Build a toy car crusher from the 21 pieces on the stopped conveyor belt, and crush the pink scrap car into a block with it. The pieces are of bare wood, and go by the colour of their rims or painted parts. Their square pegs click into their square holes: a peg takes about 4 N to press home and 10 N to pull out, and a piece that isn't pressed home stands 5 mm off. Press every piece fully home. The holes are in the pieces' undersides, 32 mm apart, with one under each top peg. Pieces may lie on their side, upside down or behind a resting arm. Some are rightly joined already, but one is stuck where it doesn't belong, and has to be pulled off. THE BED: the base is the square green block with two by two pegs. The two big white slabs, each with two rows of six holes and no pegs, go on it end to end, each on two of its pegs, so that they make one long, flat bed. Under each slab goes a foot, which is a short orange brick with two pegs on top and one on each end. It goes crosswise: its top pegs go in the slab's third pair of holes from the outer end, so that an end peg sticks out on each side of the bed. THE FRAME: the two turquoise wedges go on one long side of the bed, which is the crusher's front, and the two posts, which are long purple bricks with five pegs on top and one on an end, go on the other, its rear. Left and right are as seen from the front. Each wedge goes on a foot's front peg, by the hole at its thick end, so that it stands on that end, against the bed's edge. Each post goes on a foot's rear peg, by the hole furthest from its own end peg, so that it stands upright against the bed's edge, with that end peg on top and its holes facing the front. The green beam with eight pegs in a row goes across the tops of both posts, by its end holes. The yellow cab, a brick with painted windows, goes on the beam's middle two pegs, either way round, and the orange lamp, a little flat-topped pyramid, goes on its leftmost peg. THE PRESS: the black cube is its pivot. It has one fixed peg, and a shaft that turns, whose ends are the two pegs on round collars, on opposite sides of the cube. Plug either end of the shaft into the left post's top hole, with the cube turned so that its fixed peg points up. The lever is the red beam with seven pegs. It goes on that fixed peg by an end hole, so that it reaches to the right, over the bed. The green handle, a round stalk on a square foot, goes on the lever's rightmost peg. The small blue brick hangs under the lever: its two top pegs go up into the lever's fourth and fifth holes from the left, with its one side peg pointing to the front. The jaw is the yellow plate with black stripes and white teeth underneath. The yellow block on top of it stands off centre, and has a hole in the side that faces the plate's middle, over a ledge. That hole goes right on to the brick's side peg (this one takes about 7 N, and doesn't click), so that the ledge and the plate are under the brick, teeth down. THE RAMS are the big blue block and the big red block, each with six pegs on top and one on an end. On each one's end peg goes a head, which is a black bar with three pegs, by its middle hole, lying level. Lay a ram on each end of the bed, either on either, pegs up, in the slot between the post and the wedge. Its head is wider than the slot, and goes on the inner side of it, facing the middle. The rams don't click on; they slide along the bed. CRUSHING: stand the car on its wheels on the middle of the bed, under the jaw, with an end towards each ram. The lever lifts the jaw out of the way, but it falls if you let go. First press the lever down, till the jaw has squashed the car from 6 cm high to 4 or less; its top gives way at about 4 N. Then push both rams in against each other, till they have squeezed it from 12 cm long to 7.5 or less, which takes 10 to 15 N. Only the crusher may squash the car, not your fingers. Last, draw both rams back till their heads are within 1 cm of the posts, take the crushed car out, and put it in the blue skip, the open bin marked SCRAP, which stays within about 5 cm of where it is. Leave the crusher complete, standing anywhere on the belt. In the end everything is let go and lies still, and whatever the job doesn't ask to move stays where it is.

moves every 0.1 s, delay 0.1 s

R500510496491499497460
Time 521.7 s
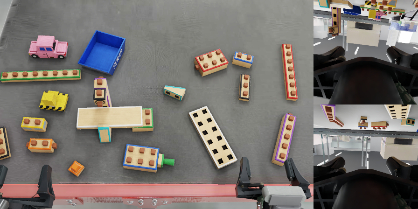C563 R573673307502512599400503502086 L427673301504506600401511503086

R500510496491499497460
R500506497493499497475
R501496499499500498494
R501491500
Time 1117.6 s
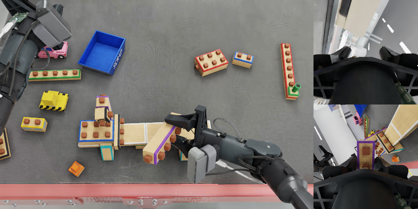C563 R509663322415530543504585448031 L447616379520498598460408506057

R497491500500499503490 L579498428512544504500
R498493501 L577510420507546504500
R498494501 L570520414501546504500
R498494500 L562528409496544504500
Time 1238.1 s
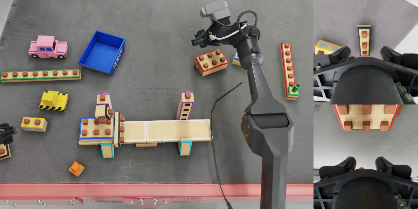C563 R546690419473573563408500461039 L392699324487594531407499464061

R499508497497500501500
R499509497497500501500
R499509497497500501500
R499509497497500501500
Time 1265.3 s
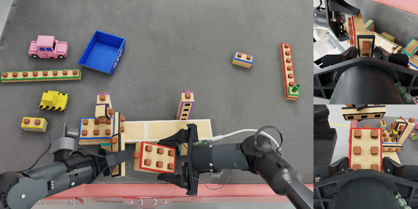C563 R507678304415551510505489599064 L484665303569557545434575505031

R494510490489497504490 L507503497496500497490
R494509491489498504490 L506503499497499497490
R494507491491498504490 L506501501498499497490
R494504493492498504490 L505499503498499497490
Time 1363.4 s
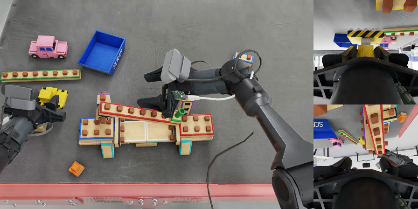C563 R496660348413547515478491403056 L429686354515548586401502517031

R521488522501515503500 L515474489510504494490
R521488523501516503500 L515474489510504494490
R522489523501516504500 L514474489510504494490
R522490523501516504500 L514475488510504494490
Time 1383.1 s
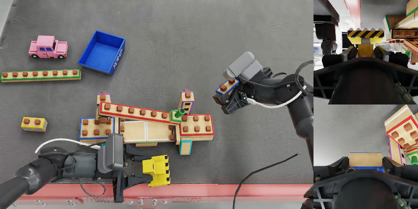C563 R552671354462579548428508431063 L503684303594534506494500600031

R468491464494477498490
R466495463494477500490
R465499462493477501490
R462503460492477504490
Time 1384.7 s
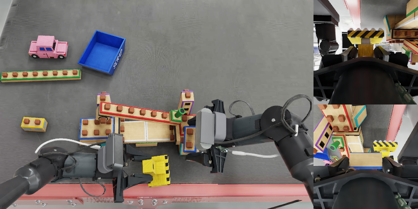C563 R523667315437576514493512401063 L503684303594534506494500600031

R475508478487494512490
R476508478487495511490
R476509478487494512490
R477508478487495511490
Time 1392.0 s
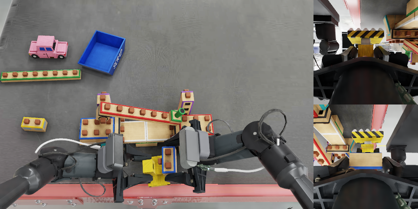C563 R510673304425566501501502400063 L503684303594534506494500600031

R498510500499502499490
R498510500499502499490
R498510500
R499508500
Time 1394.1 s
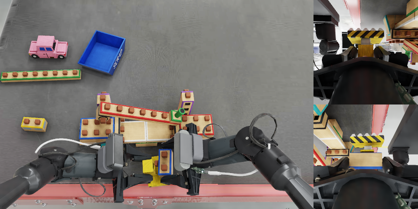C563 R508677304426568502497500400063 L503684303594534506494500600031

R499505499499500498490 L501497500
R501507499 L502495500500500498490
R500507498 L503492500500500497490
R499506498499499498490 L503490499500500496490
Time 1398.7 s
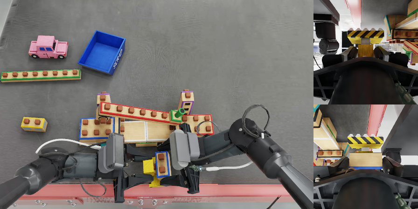C563 R507679303427568491508497400063 L503684303594534506493501600031

R479490494496499508490 L509477495501503491490
R477488492495499509490 L511472494501504489490
R476483490494499511490 L512472493500504489490
R473479489494499513490 L513472492500504489490
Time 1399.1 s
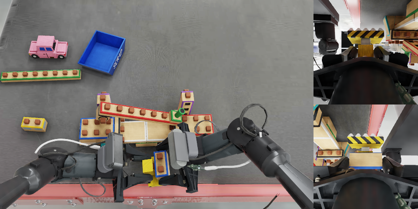C563 R506679303427568491509497400063 L503684303594534507493501600031

R475482493495500511490 L514468488501506487490
R478485497496502510490 L515465484501508486490
R479489492495500508490 L516462488501506485490
R481492487494497507490 L516459492501504484490
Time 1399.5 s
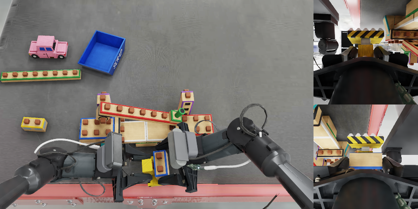C563 R506679303426567492508497400063 L502684303594533507492502600031

R479489484493496508490 L515463495501503486490
R477486480492495510490 L514467498501502487490
R476483485493497511490 L514470494501504489490
R475480490494499512490 L514474490501505490490
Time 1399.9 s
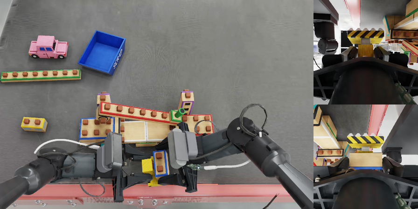C563 R505679303426567492508497400063 L502684303594533507492502600031

R481486491496499508490 L512478492501505492490
R486491492497498506490 L510482493502504493490
R488494493497498504490 L509484494502503495490
R489494493498498504490 L508484494502503495490
R490495494498499503490 L507488495502503496490
R491496495499499503490 L506490496502503497490
R493496496499499502490 L505493496502502498490
R495497497 L503495497502502499490
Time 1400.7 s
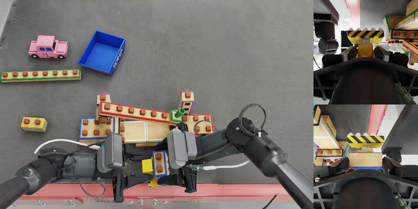C563 R505679303426567491509496400063 L503684303594533507492502600031

R496498498500499501490 L503497498
R497498499 L501498499502501500490
R498499499501499500490 L500500499502501501490
R498499499
R498498500
R498498500
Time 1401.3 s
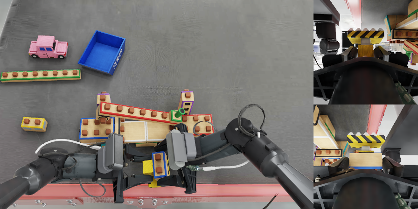C563 R505679303427568491509496401063 L503684302594533506494501600031

R498498500
R498498500
R498498500
R498498501
R498498500
R498498500
R498499500
R498498500
R498498500
R499498500
R499499501500500501522
R498499501500500501522
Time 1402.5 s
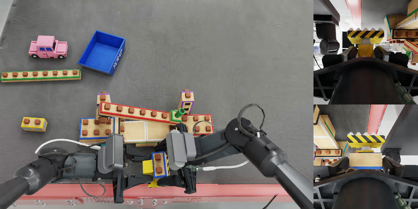C563 R505679303427568490510497401065 L503684302594534506494500600031

R498499501500500501518
R500499506501503501500 L499504498
R501499507501503501500 L499505498
R501499507501503501500 L499505498
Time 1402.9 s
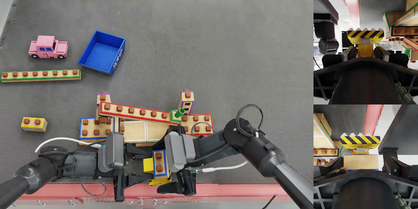C563 R504679301427567488512495401084 L503683303594533506494499600031

R501499507501503501500 L499505498
R501499507501503501500 L499505498
R501499507501503501500 L499504498
R501499507501503501500 L499504498
R501499507502503500500 L499504498
R501499505 L499504498
R501499506 L499504498
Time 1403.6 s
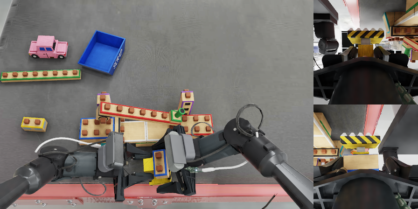C563 R504679301427567488512495401084 L503683303594533507493499600031

R502500506 L499504498
R502499506 L499504498
R508496510502504500500 L499504498
R514493515502505500500 L499503499
R524487515502508500500 L499502500499498501490
R531482514503510500500 L498502501499496502490
R526482513504515500500 L497501502499492504490
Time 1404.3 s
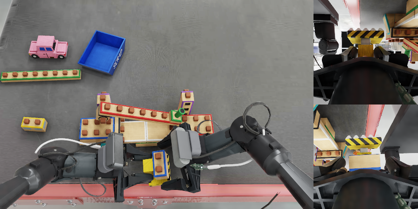C563 R508678303426567490507493400084 L503684303594534507492500600031

R518486513504518500500 L496499503500489504490
R512492515503522500500 L493497505499485505490
R509495519503524501500 L490496507499482506490
R508495522503526502500 L487495508498480506490
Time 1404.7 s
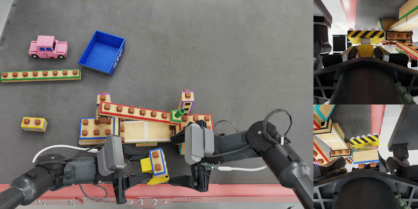C563 R514674306426567506488495401084 L501684305589540521477499597031

R507494523504526503500 L485495509498478505490
R506494524504526504500 L484493509497477504490
R506493524504526504500 L483492510496476504490
R507493525505527505500 L483488509495476502490
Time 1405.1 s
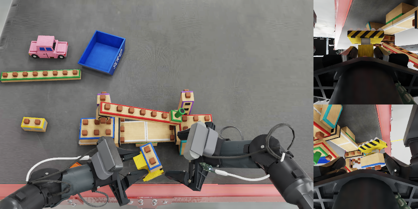C563 R515675310427565523465494406084 L496682307580544541454501589031

R508492525505527505500 L484486509495476501490
R509492526506527506460 L486482507495477500490
R509491527506527506460 L487479507495478500490
R509490526507527507471 L488476508495478500490
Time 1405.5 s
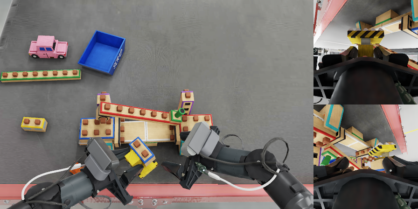C563 R515675313430562537447491415060 L491679307569547555435508576031

R509488526508527507490 L488477508496478500490
R509487526509526508500 L486483510496477502490
R509485526511526508500 L484487512497477503490
R509483526513525507500 L481490515500477506490
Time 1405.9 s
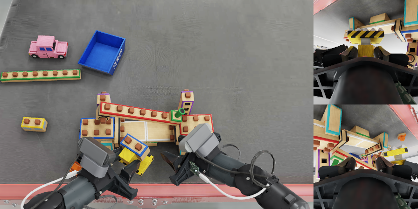C563 R514677315436557551430484430041 L488674307555553564419518555031

R510482526513525507500 L480493517502477509490
R513482527513526506500 L478497519504476511490
R515485527512526506500 L476497521506476512490
R515484527513525506500 L474495522508476513490
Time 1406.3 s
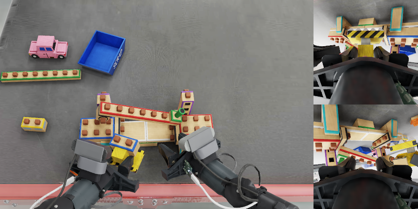C563 R514676319445549567417478448041 L483675308536561571407519532031

R514482527513524507500 L474491524511476514490
R513479527515523507500 L474488523514478515490
R513477527516523507500 L475485523516479515490
R513475527517522507500 L478482522517484514490
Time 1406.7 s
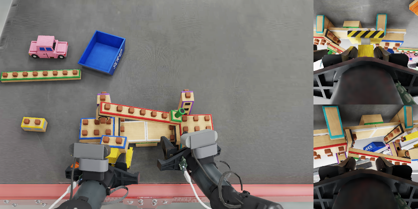C563 R517678323459546579409471470041 L477678309514565575401511509031

R512473527519522506500 L482479521517488512490
R508469524519515504500 L486478520516493510490
R506466523519513503500 L489477519515496509490
R504465522519512503500 L490477519515497509490
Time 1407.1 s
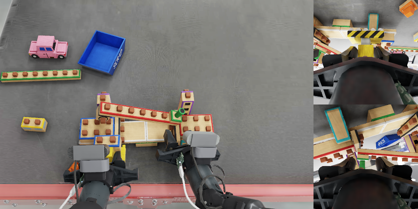C563 R520681327474543586407466489041 L474679309503565576400506499031

R504466522520512503500 L490478519515497509490
R503465519520509502500 L490478519515497509490
R503465519520508502500 L490478518515497509490
R502465519520508502500 L490478518515498509490
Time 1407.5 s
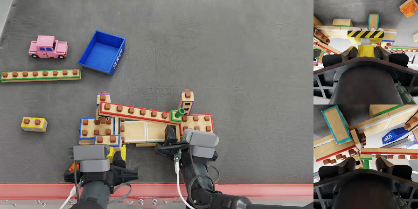C563 R521682329483540590407463499041 L474679309503565576400507498031

R502464519520508501500 L489478518515498509490
R501463516520505500500 L490478519515498509490
R500461514519502499500 L490478519515498509490
R499460512518501499500 L490478519515498509490
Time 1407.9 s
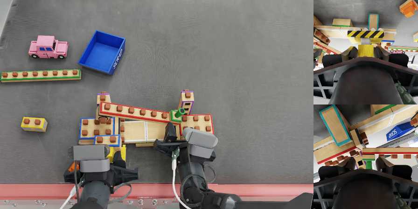C563 R522683331489539592408461505041 L474679309503565576400507498031

R499460512518500498500 L490478518515498509490
R499461512518500498500 L490478518515498509490
R499461512518500498500 L490479517514498508490
R499461512518500498500 L492480516513498508490
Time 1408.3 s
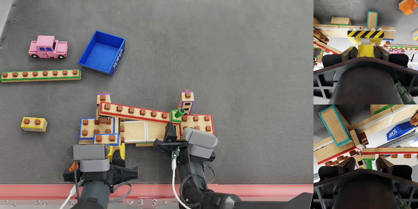C563 R522683331489539592408460506041 L474678310502563577400505498031

R499461512518500498500 L492480516513498508490
R500461512518500498500 L492480515513498507490
R499461512518500498500 L492480515513499507490
R499464511517500498500 L492480515513499507490
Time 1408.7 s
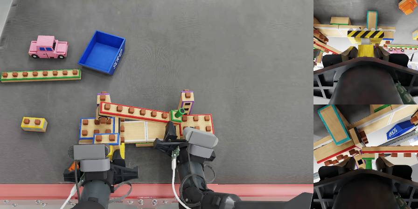C563 R522682331490537592408460506041 L474678310501563578400505498031

R499465510516499498500 L492480515513499507490
R499466510516499498500 L492480515512499507490
R499467510516499497500 L492480515512499507490
R499467510516499498500 L492480515513499507490
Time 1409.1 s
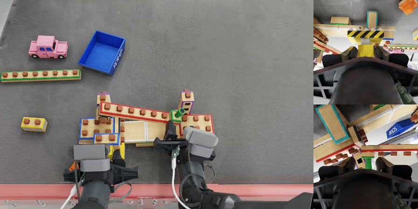C563 R522682332490537592409460506041 L474678310501563578400505498031

R499467510516499498500 L491480515513499507490
R499467510516499498500 L491481515512499507490
R500467510516500497500 L491481515512499507490
R500468509515500497500 L492480515513499507490
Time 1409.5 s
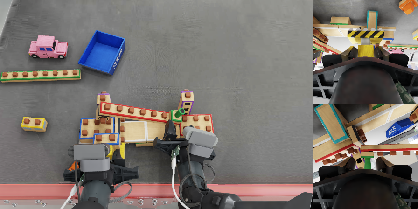C563 R522681332489536593409459505041 L474678310501563578400505498031

R500468509515500497500 L492480515513499507490
R500468509515499497500 L491480515512499507490
R500468509515499497500 L492481515512499507490
R500469509515500497500 L492481515513499507490
R500469509515500497500 L491481515512499507490
R500468509515499497500 L491480515512499507490
R500468509515500497500 L492480515513499508490
R500468509515500497500 L492481515512498507490
R500500500500500500500 L500500500500500500490
hold
R499494502503499499500 L499496504503500502490
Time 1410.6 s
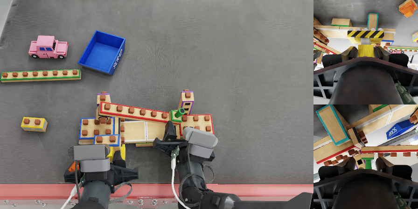C563 R521684331490540591409459508041 L475680309503566575400507497031

R500482507509499497500 L495489510508500504490
R501478509512499496500 L493486513510500505490
R501477509512499496500 L493486513510500506490
R501476509512499496500 L493486514510500506490
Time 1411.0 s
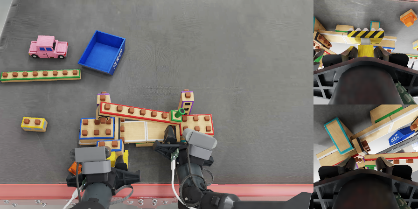C563 R521687329489545589410458511041 L476682307504569572401510497031

R501476510512499496500 L493485514510500506490
R501476510513499496500 L493485514510500506490
R501475510513499496500 L493485514511500506490
R501475510513499497500 L493485514511500506490
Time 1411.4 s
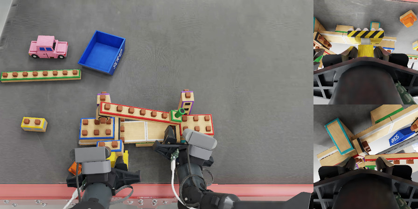C563 R521687329490545588410458511041 L476682307504570572401510496031

R501475510513499497500 L493485514511500506490
R502470513516498496500 L493485514511500506490
R505461518522498495500 L493485514511501506490
R506457519524498495500 L493485514511501506490
R506460517522498496500 L493485514511500506490
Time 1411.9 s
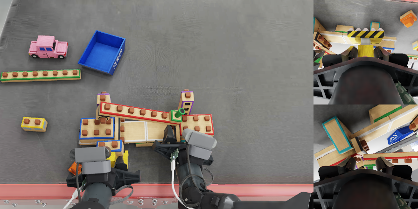C563 R521686330488542590410458508041 L476682307504570572401510496031

R504465513519499496500 L493485514511500506490
R503469511516499496500 L493485514511500506490
R503470510515499497500 L493485514511500506490
R503471510515499497500 L493485514511500506490
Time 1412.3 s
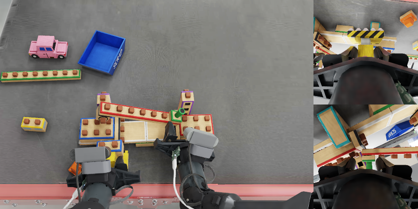C563 R521684331488538592409458505041 L476682307504569572401510496031

R503471510515499497500 L494486513510501506490
R502470509515499497500 L495488511508501505490
R502471509515500497500 L498491508506501503490
R502471509515500497500 L498492507505501503490
